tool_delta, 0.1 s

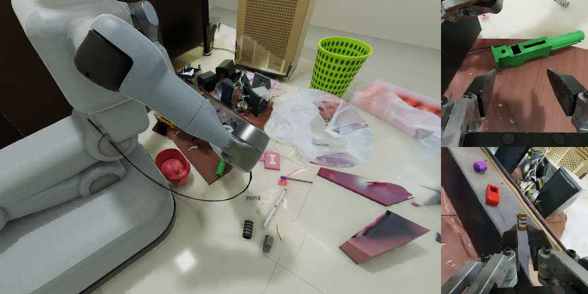R 61 760 886, 20 40 90, 83 -55 5, 12. L -50 789 795, 67 60 -43, -54 0 -84, 59. Camera 893, 0 74 68, 100 0 0

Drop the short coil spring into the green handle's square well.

R491497492505505484488 L500500500500500500501
